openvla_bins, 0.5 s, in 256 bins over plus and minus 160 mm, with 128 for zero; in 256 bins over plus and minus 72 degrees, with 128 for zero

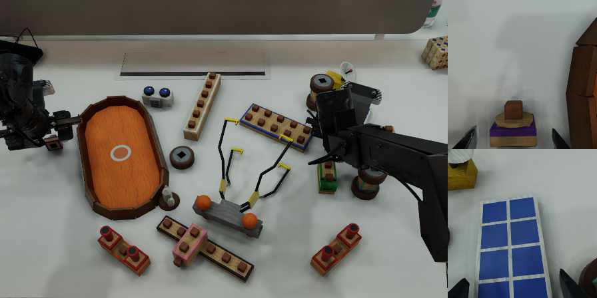R 275 -48 883, 39 -18 90, 88 37 -31, 68. L -368 -17 860, -7 28 96, 97 -19 13, 55. Camera 698, -2 -61 -79

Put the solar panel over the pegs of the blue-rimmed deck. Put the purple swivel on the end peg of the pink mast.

128 129 131 128 128 128 132 129 129 131 128 128 128 55
